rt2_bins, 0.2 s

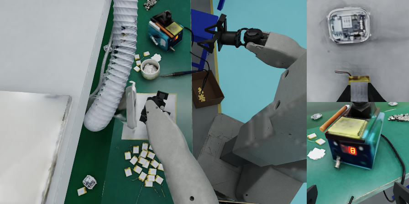R 447 -250 121, 93 0 -38, 0 -100 -2, 89. L 466 190 39, 3 -16 -99, -99 -15 -1, 19. Camera 353 433 807, 19 -37 -91, -89 -46 0

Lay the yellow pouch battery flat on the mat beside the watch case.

0 128 128 128 128 128 128 0 131 125 127 128 127 128 220
